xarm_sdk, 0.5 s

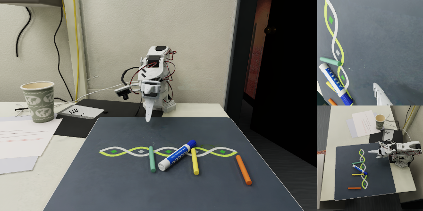R 165 5 47, 61 3 -79, -78 -12 -61, 95. Camera 662 124 266, -92 -17 -35, -19 98 1
arm.set_servo_cartesian([164.6, 5.2, 46.8, -142.2, -2.8, -83.4])
arm.set_gripper_position(700)

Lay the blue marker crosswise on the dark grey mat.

arm.set_servo_cartesian([214.9, 39.2, 54.3, -156.7, -8.2, -61.0])
arm.set_gripper_position(249)
